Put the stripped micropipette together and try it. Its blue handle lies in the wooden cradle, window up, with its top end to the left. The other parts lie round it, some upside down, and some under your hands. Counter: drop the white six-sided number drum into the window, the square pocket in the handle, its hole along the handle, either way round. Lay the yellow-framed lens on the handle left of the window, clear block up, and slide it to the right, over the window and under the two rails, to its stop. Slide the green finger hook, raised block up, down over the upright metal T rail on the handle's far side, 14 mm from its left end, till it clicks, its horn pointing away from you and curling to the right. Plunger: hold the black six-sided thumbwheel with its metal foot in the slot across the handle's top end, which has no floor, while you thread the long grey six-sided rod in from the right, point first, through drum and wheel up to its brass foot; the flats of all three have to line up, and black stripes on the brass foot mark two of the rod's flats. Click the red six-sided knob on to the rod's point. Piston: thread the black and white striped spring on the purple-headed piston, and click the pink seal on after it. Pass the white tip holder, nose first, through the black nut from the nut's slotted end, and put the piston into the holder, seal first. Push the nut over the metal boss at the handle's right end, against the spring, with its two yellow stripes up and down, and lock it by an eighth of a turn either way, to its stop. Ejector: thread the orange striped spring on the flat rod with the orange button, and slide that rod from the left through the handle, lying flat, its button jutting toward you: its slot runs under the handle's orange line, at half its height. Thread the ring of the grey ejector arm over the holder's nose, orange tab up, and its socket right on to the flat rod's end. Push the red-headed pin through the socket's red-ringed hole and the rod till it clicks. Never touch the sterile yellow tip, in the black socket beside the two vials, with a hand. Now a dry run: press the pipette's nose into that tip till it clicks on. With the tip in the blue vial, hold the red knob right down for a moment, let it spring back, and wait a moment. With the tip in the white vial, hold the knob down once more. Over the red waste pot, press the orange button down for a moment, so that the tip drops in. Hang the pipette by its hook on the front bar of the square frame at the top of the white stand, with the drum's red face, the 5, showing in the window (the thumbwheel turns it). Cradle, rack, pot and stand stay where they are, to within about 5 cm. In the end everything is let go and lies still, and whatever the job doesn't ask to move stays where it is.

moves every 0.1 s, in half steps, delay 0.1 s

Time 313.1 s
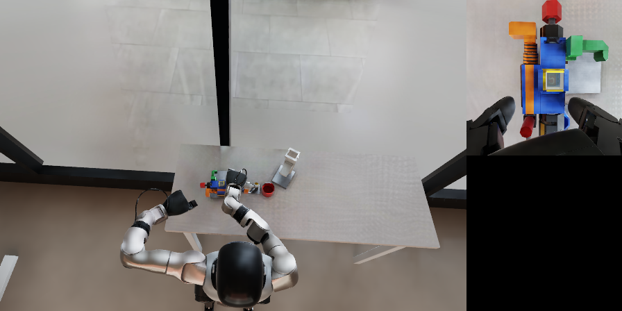C561 R495782368473596504502496600060e524746314 L453772340511597523593482532018e426719290

R498496502
hold
hold
hold
